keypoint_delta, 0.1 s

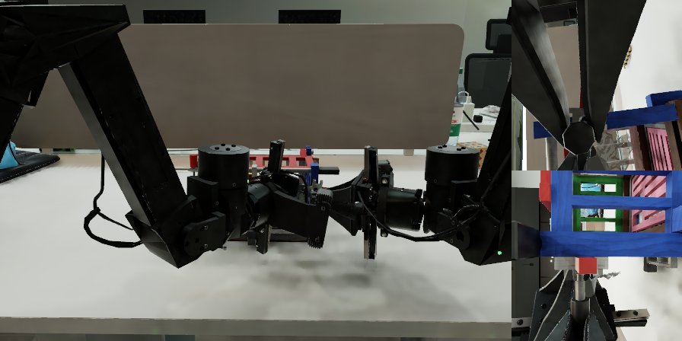R 94 245 592, -90 7 44, 8 100 1, 11. L 67 242 625, 63 8 77, -13 99 0, 8. Camera 343, 0 32 95, 100 0 0

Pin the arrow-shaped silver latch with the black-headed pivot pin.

R501500508504511505502488505 L500500500500491501498507501
